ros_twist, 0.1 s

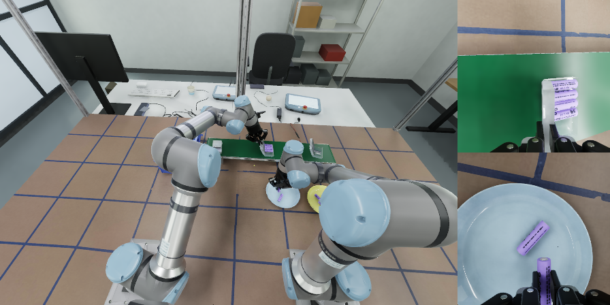R 417 -220 61, -2 0 -100, -22 98 0, 14. L 671 -128 134, -1 -43 -90, -2 -90 43, 9. Camera -115 29 936, 66 3 -75, 6 -100 2

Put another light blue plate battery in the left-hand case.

right_twist: {linear: {x: 0.023, y: 0.008, z: 0.005}, angular: {x: 0.02, y: 0.00, z: 0.12}}
right_gripper: {position: 0.000}
left_twist: {linear: {x: 0.000, y: 0.000, z: 0.000}, angular: {x: 0.00, y: 0.00, z: 0.00}}
left_gripper: {position: 0.000}
